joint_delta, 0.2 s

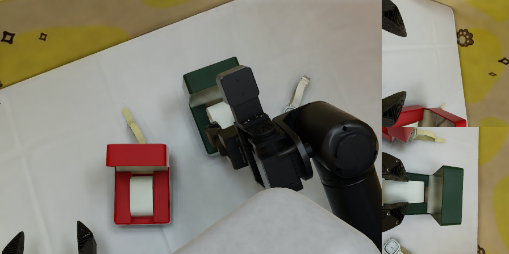R joints 6 -2 4 -130 -89 88 -87, 342 -120 103, 48 3 -88, 6 -100 0, 35. L joints 58 14 4 -143 10 26 1, 276 231 92, 81 -12 -57, -16 -99 -2, 92. Camera 159 15 1013, 21 -8 -97, -34 -94 0

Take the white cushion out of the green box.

R397242702510326270473487
